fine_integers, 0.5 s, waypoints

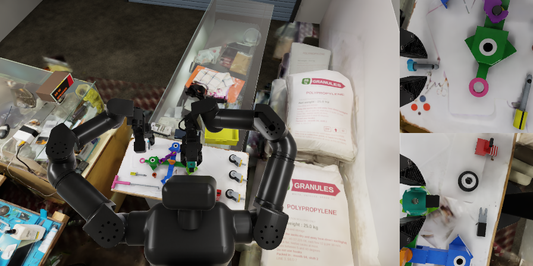R 331 -4 82, -23 -1 -97, -3 100 0, 45. L 468 222 38, 10 -1 -99, -9 100 -2, 27. Camera -159 -7 1091, 55 -3 -84, -2 -100 3
33052,-423,8173,476,-29134,71,4508,46793,22150,3792,-1390,30391,-281,2702

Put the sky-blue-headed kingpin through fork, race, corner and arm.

34050,-363,12063,433,-29160,16,4590,46901,22071,1608,-1245,30487,-149,2714
